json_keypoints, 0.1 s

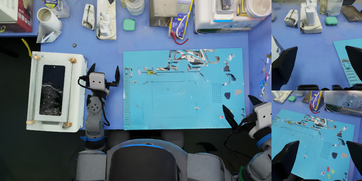R 162 -275 195, 76 33 -57, 35 -93 -7, 82. L 293 145 77, 93 -12 -35, -12 -99 2, 82. Camera 146 8 847, 8 4 -100, 0 -100 -4
{"right": {"points": [70.8, -314.2, 263.3, 143.8, -227.5, 198.9, 179.3, -322.7, 191.6]}, "left": {"points": [181.8, 158.9, 118.4, 287.4, 94.2, 77.7, 299.4, 195.3, 75.4]}}

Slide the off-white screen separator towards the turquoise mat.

{"left": {"points": [183.1, 161.2, 123.1, 286.7, 94.7, 80.1, 301.6, 195.4, 80.9]}}
